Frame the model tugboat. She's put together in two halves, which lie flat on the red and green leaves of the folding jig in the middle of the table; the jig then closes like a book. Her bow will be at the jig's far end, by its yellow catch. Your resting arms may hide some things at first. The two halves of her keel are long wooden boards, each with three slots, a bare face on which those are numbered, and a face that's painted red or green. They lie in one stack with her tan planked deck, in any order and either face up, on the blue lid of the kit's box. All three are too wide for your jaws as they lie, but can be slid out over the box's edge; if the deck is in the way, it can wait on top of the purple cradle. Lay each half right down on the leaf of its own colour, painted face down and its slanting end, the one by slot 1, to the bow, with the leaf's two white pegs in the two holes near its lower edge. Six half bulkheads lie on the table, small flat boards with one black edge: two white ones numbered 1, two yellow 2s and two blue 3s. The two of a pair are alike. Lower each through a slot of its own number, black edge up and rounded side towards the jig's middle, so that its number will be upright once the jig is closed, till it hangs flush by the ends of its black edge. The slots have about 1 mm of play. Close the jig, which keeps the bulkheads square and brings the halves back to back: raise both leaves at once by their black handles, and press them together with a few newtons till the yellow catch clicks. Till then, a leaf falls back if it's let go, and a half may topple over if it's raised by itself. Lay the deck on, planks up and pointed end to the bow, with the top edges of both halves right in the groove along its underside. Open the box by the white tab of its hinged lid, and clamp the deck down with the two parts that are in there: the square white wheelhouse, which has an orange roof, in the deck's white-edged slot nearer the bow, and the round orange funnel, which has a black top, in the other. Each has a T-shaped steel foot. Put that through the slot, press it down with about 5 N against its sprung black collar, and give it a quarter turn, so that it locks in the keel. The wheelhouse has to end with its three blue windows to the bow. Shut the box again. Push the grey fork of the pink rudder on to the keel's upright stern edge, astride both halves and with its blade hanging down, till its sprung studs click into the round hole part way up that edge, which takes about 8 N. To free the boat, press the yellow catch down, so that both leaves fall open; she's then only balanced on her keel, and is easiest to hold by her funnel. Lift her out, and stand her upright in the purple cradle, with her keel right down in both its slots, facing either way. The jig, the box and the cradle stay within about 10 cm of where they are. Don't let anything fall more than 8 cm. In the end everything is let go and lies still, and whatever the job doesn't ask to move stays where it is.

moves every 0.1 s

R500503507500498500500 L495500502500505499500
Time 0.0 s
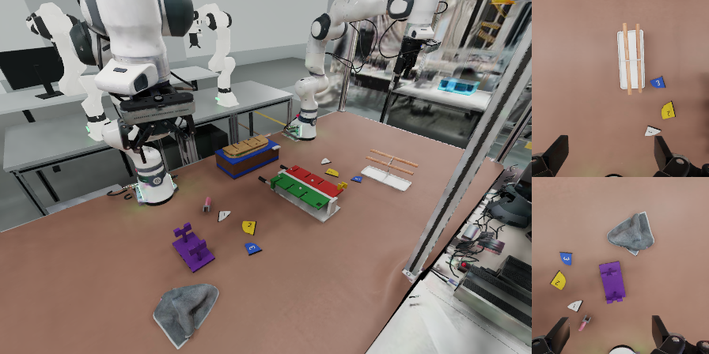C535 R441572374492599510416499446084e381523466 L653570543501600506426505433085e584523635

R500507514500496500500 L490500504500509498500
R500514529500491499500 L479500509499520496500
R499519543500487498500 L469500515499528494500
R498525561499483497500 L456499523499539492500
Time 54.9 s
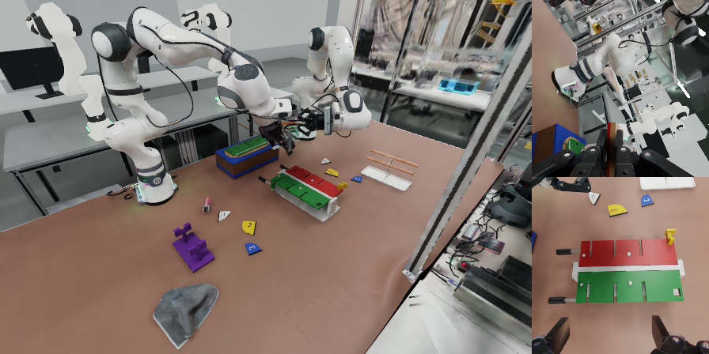C535 R516616461532589531569500428084e386522479 L527609513400503496496408539009e581533607

L544532439518464516492
L550537444517464515492
L554540449517465514492
L560542456516465513492
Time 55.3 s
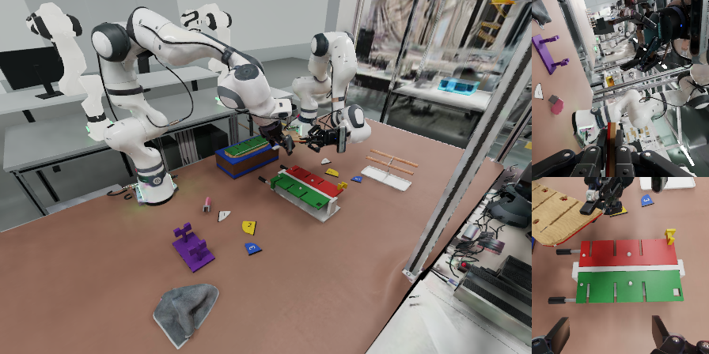C535 R516616461532589531569500428084e386522479 L540623496408496462495403524009e584539601

L564543461515465513492
L568544468514465512492
L571545474513466510492
L571544481511468509492
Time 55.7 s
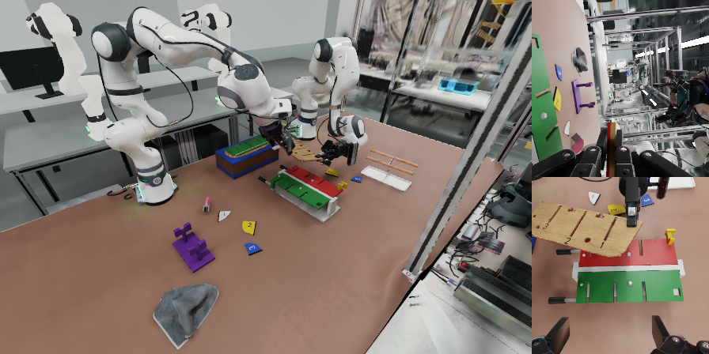C535 R516616461532589531569500428084e386522479 L558639486425497434497400508009e588544596

L569541485509469508492
L559537489507474507492
L550534492506477506492
L535532495504484505492
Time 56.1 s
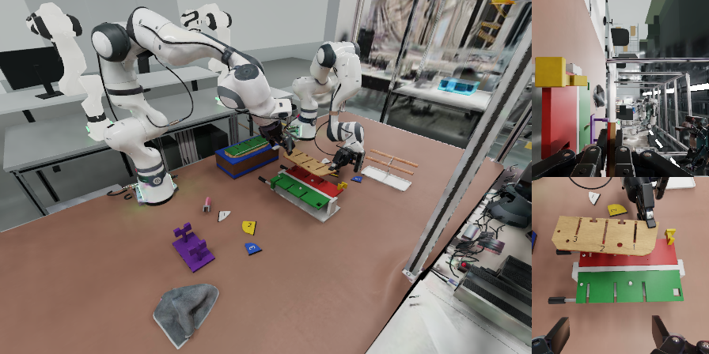C535 R516616461532589531569500428084e386522479 L574653483443501418500400499009e591549592

L525531496502488504492
L516525497500492503492
L513520495499493503492
L512508494498494504492
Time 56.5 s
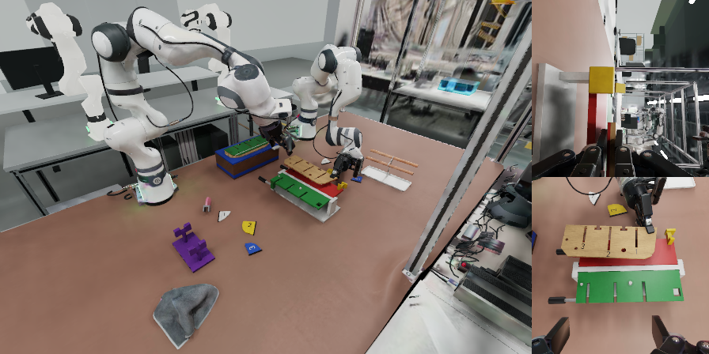C535 R516616461532589531569501428084e386522479 L576664483446504416499400496009e592554588

L511499493498495504492
L510492493497495504492
L510488494497495504492
L509488495497495504492
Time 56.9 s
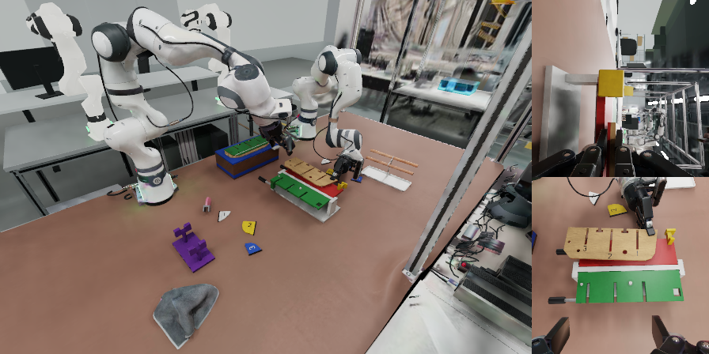C535 R516616461532589532569501428084e386522479 L577665482447504416499400496009e593555587

L509489496497495505492
L508490498497496504492
L506493500498497503492
L503496501
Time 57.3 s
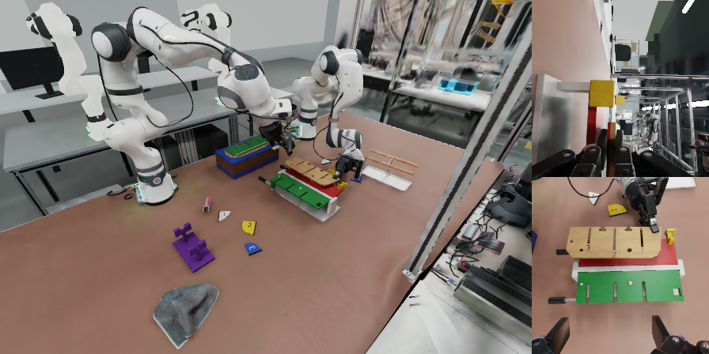C535 R516616461532589531569501428084e386522479 L579663481450500414502400499009e594555588

L500499502
L497500503
L497501503
L498500503
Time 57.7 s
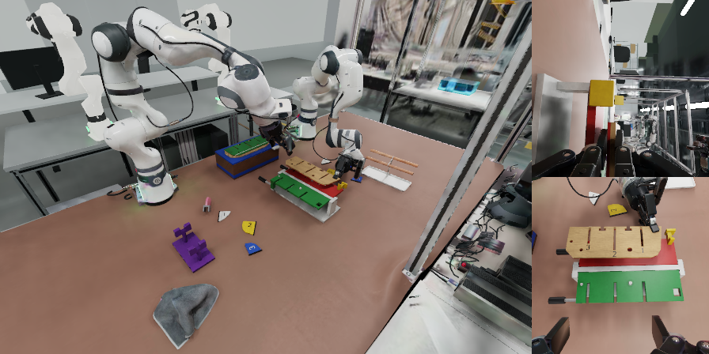C535 R516616461532589531569501428084e386522479 L579663481450499413503400499009e594555588

hold
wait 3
L500501500501500498492
L500504501501500497492
L500507501502499496492
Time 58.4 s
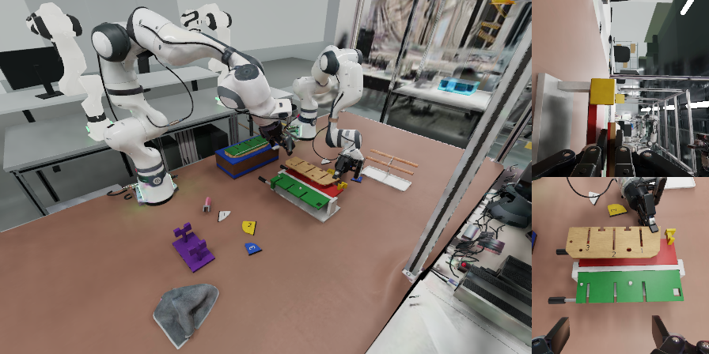C535 R516616461532589531569501428084e386522479 L579663482450500413502400499009e594555588

L499509502503499495492
L499508501503499496492
L498507500503500497492
L498505499503500497492
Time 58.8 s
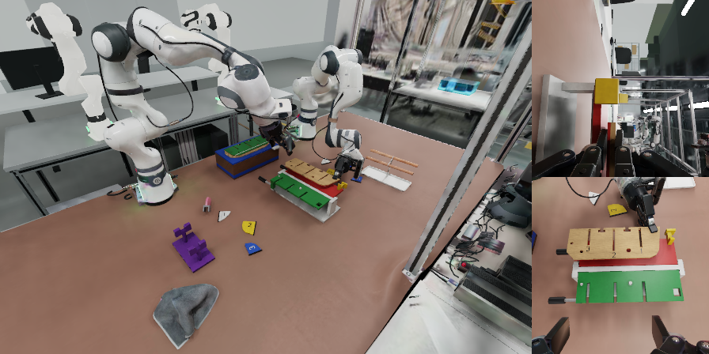C535 R516616461532589531569501428084e386522479 L579664482451501413500400499009e594555588

L498504499503500498492
L498504499503500498492
L498503499503500498492
L498502499
hold
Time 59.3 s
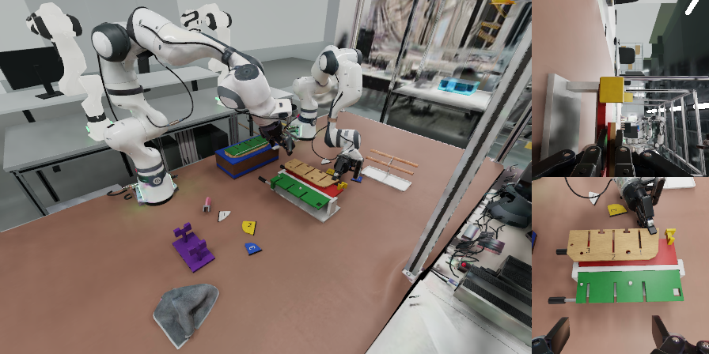C535 R516616461532589531569501428084e386522479 L579665482451503413499400497009e594555588

hold
L502499500
L502500501
L502500501
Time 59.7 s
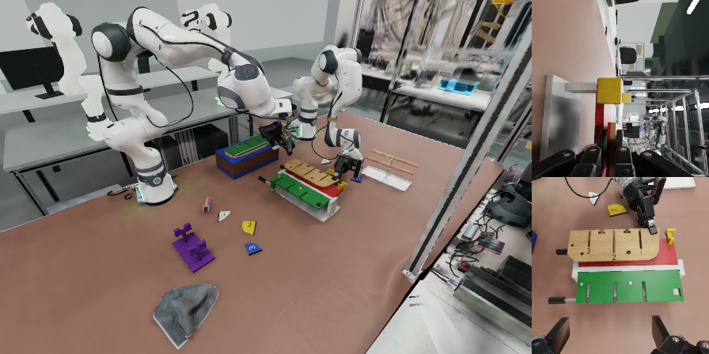C535 R516616461532589531569501428084e386522479 L579665482451504413498400497009e593554588

hold
hold
hold
hold
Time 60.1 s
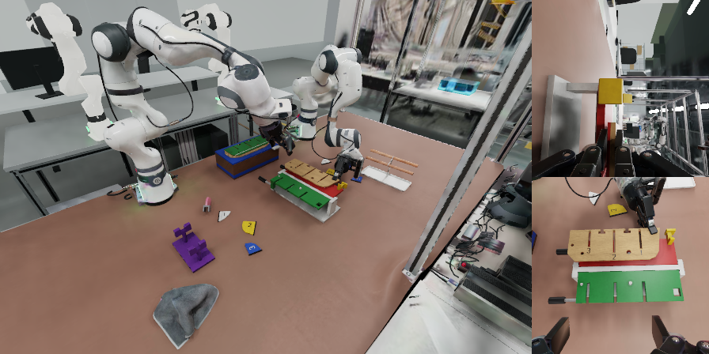C535 R516616461532589531569501428084e386522479 L579665482451504413498400496009e593554588

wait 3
L500502500
L500503499
L500505499
L500507499
L500508499
L500510499
L500510499
L500509499
L500509499
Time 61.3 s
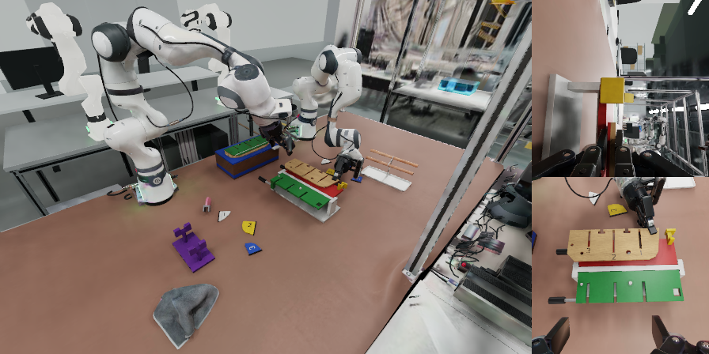C535 R516616461532589531569501428084e386522479 L579666482451504413498400496009e593555588

L500508498
L500508498
L500508498
L500507498
L500507498
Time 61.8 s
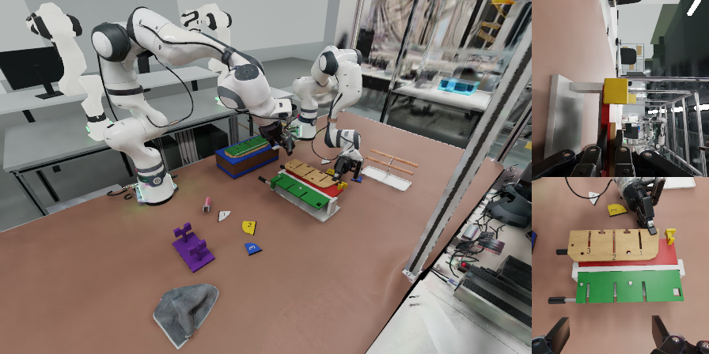C535 R516616461532589531569501428084e386522479 L579667482451504413499400496009e593556587

L500505498
L499502499
L500502500
L500502500
L500497500
L500492500
L500492500
L500492500
L500492500
L500492500
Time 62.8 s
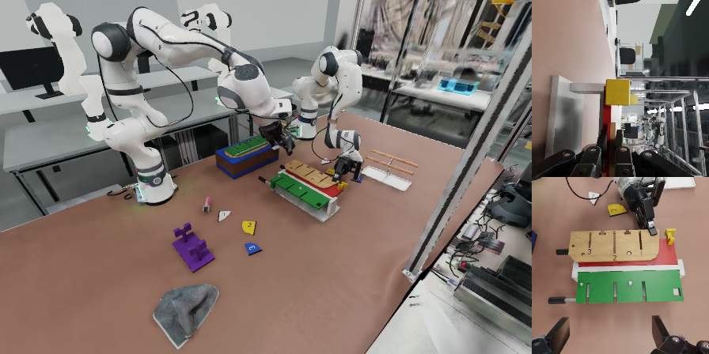C535 R516616461532589531569501428084e386522479 L579667482451503413499400497009e593556587

L500492500
L500493500
L499493501
L500493501
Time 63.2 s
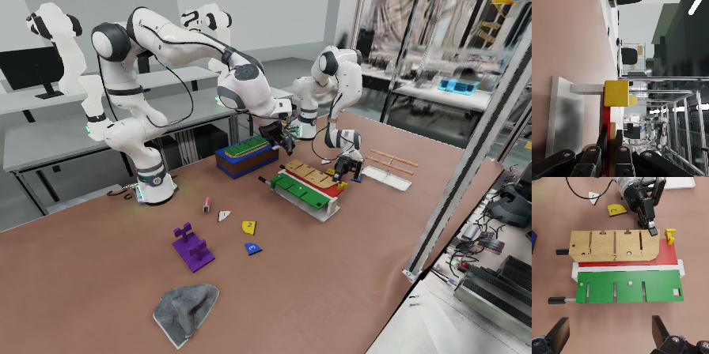C535 R516616461532589531569500428084e386522479 L579667481451505413498400496009e593555587

L500493502
L500494502
L499496502
L499500504
